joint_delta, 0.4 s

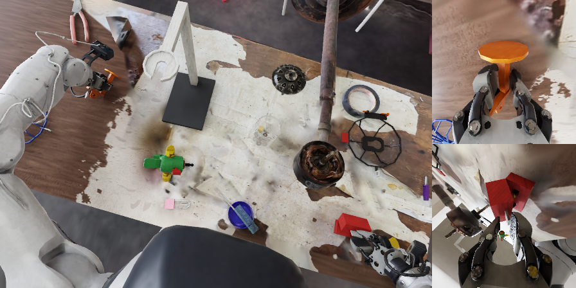R joints -46 43 16 -125 99 14 31, 253 -419 69, 51 41 -76, -83 1 -56, 17. L joints 151 42 -117 -57 -26 -19 -40, 543 518 22, 32 2 -95, -24 -97 -10, 19. Camera 203 4 833, 27 7 -96, 26 -97 0

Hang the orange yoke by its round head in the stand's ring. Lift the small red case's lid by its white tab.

R409392727609581781467499 L500500500500500500500481
